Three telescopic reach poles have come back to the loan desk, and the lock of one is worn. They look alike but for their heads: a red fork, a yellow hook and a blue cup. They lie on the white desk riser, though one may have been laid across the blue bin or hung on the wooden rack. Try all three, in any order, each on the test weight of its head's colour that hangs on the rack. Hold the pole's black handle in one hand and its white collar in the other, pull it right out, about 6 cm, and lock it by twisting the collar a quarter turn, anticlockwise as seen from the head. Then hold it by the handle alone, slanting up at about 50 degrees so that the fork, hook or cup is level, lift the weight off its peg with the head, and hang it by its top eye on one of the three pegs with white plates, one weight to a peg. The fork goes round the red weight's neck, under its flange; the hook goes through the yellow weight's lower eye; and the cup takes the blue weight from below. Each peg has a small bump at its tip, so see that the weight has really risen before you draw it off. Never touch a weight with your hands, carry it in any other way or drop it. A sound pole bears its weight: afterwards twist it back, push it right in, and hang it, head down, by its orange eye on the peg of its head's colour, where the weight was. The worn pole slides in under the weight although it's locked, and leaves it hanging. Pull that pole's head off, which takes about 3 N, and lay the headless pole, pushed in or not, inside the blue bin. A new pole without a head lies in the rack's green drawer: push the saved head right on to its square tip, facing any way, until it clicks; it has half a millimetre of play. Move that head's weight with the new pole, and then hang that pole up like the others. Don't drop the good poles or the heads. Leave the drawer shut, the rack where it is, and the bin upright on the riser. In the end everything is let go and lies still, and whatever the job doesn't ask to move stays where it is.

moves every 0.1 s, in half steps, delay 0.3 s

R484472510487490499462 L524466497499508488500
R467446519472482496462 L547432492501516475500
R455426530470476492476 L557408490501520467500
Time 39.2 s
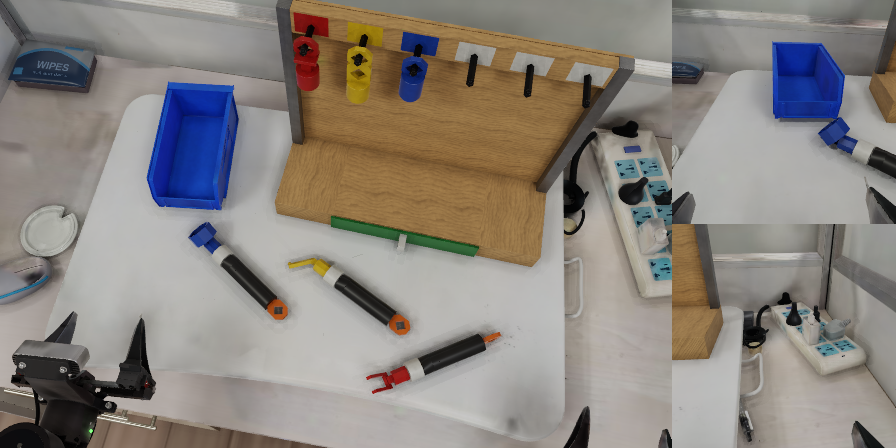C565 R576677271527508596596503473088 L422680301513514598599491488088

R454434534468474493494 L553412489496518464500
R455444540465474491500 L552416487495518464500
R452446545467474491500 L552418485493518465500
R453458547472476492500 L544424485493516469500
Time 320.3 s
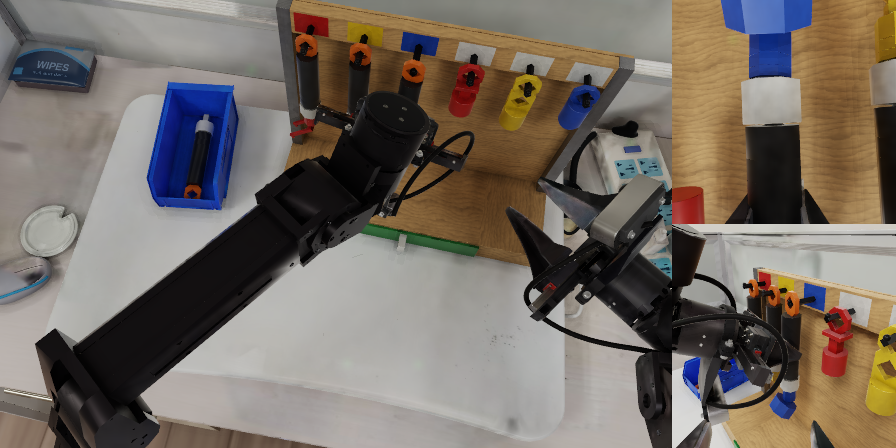C565 R539631320432500574574504568048 L515646359533545583408499538024

L504500507
L501500506
hold
hold
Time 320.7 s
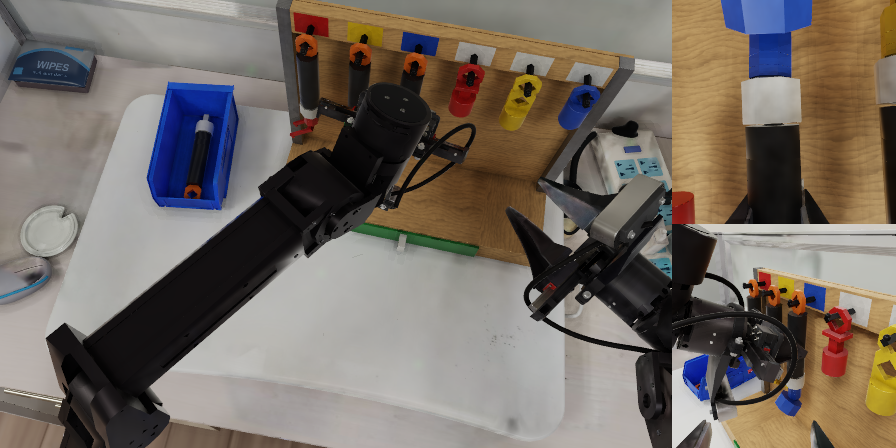C565 R539631320432500574574504568048 L516646361533545583407499538024

hold
hold
L500502500
L500502498502500500490
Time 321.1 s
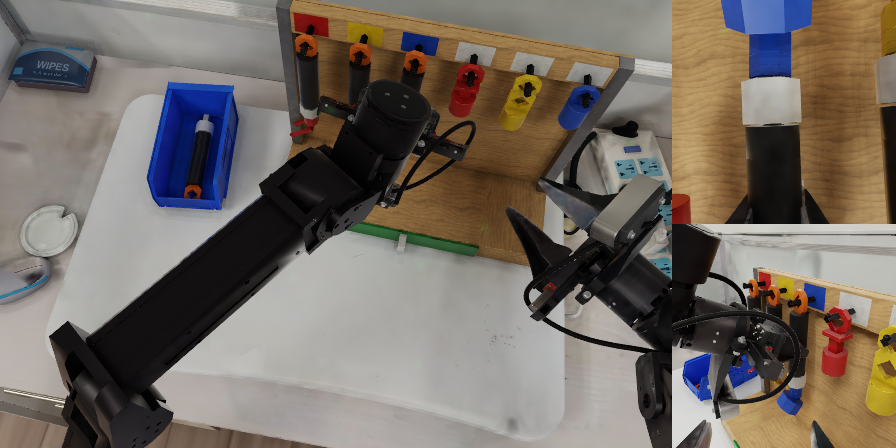C565 R539631320432500574574504568048 L516646362533545583407499538024

L500506500
L500506500
L502502498500502500520
L499502496498502500520
L499502496498500500516
hold
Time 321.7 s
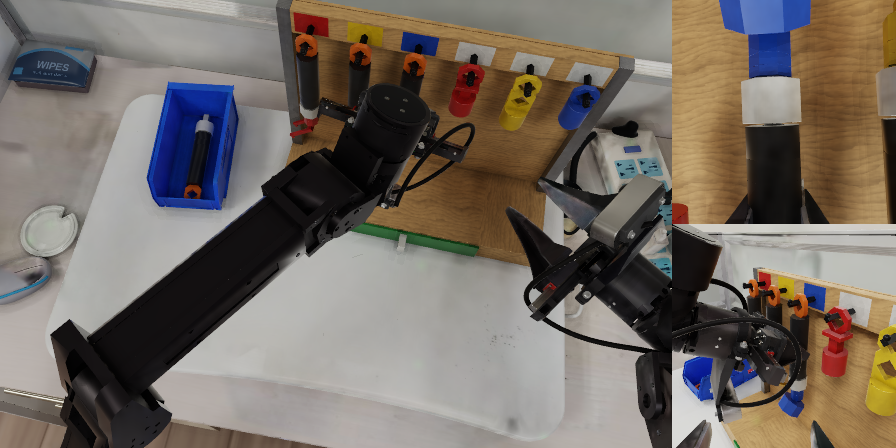C565 R539631320432500574574504568048 L516647362533544583407499538025

hold
hold
hold
hold
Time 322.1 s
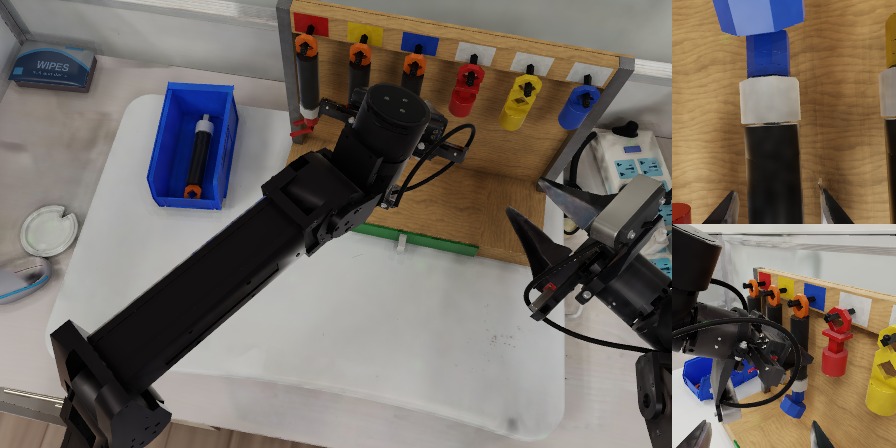C565 R539631320432500574574504568048 L516647362534544583408499538043

hold
hold
hold
L492490479
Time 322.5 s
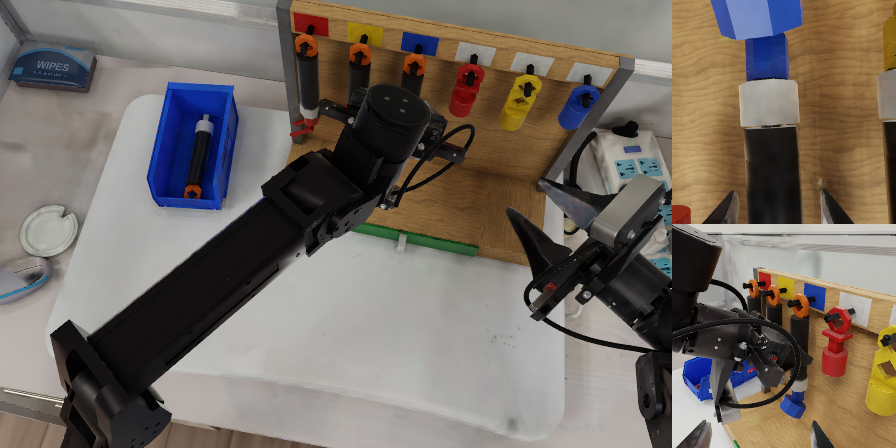C565 R539631320432500574574504568048 L516648362533545583408498538043

L483480461
L480468443
L477466437
L486480462
L491490467
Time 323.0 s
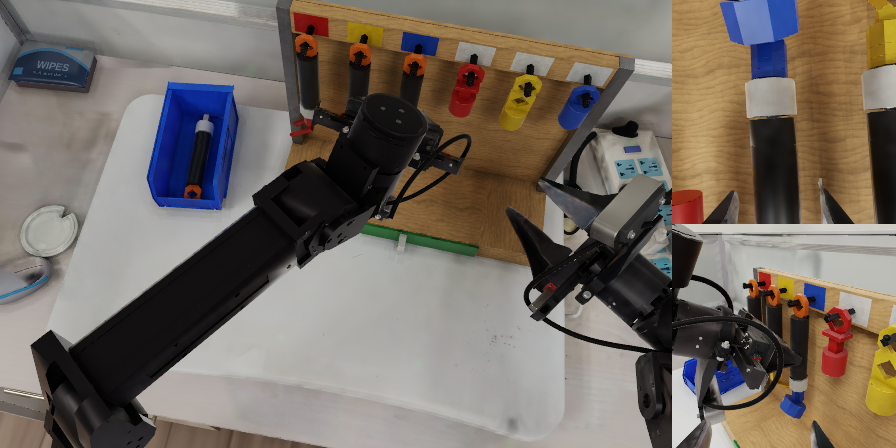C565 R539631320432500574574504568048 L513646356533546583408498538043

L488500462
L491496457
L495490477
L496496482
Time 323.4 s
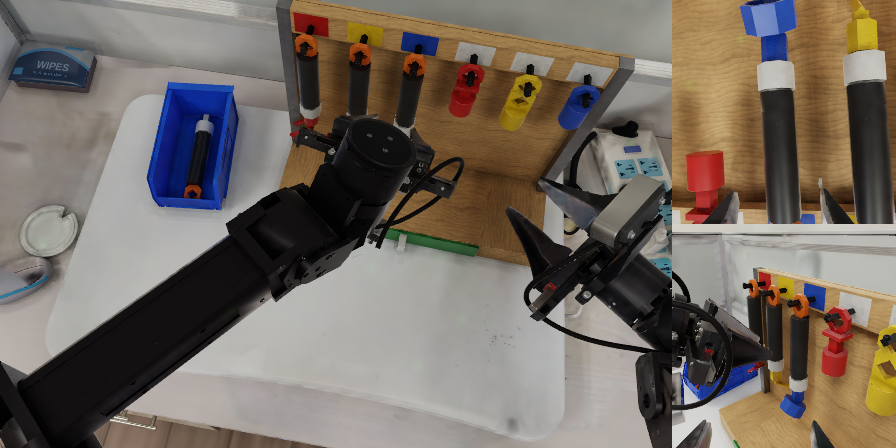C565 R539631320432500574574504568048 L510642347533545583408498538043

L496502482
L498500480
L497498484
L497500486
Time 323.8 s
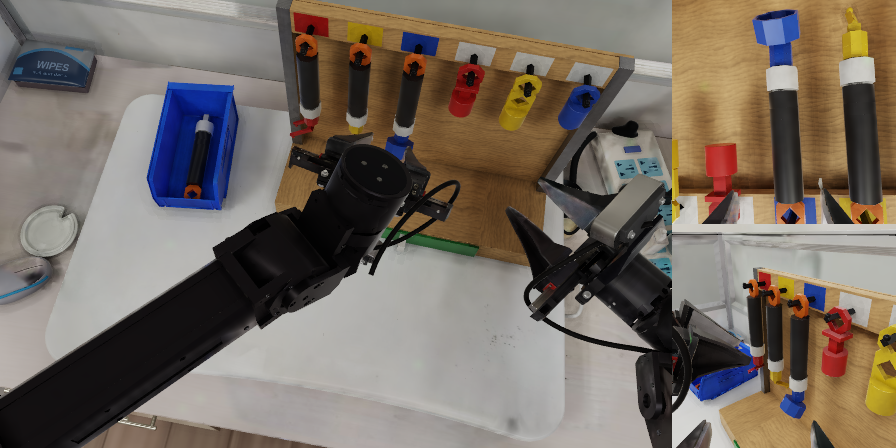C565 R539631320432500574574504568048 L509641341533545583408498538043

L499500488
L500498492
L501500494
L500500492
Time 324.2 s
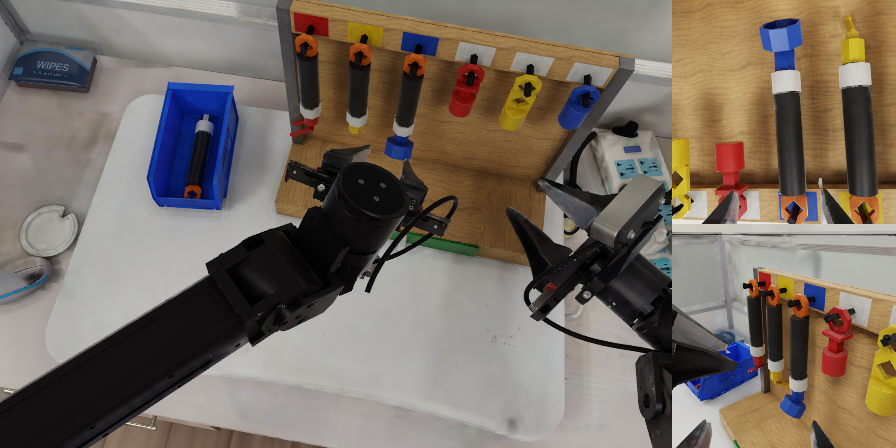C565 R539631320432500574574504568048 L508641337533545583408498538043

L501500494
hold
hold
hold
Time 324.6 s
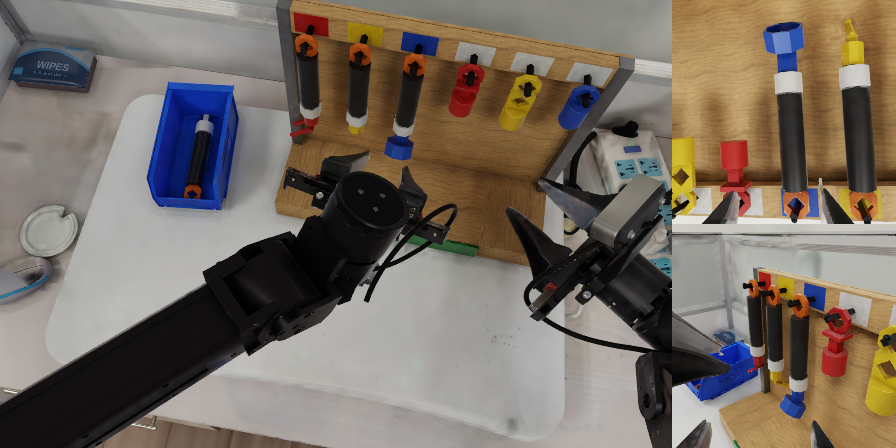C565 R539631320432500574574504568048 L508641335533545583408498538043

hold
hold
hold
hold
hold
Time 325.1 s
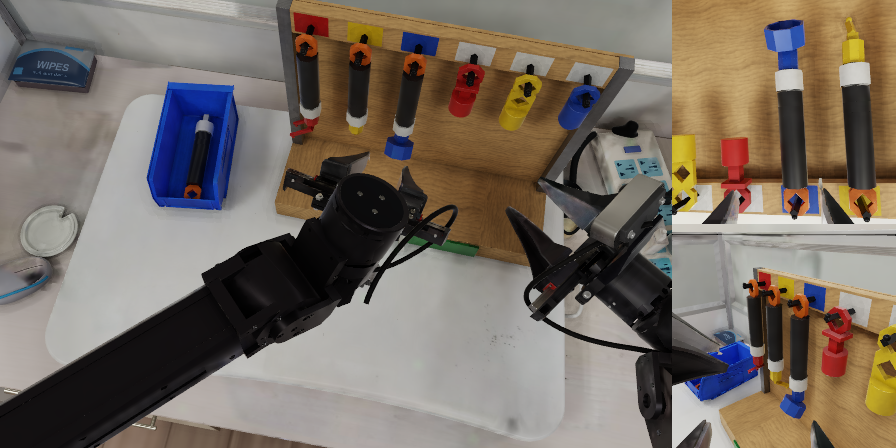C565 R539631320432500574574504568048 L508640335533544583408498538043

hold
hold
hold
hold
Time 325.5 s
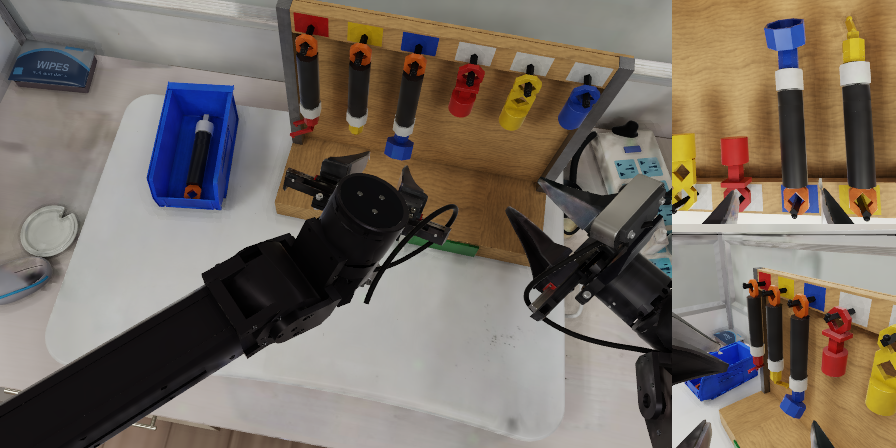C565 R539631320432500574574504568048 L508640335533544583407498538043

hold
hold
hold
hold
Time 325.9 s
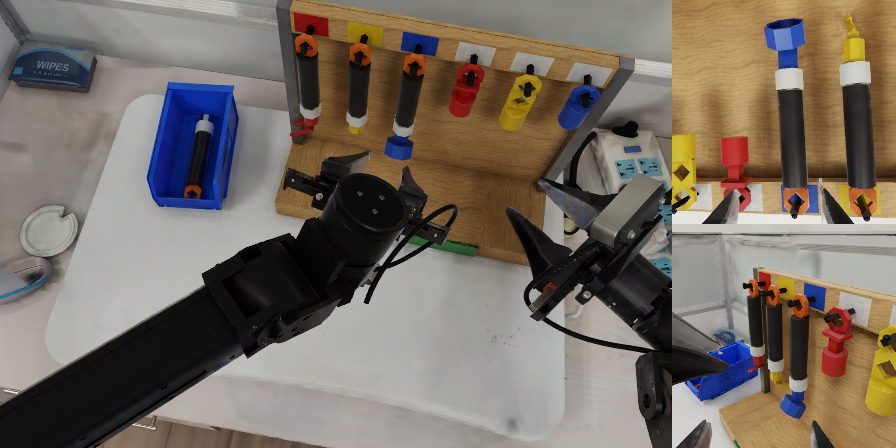C565 R539631320432500574574504568048 L508640335533544583407498538043

hold
hold
hold
hold
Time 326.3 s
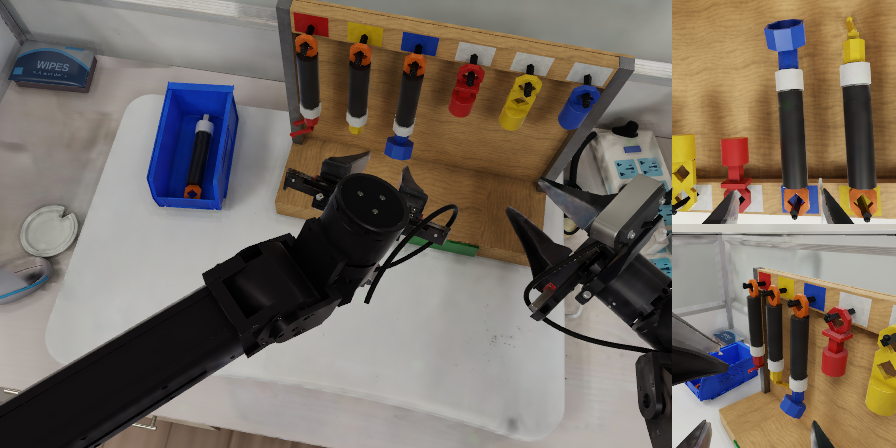C565 R539631320432500574574504568048 L508640335533544583407498538043

done
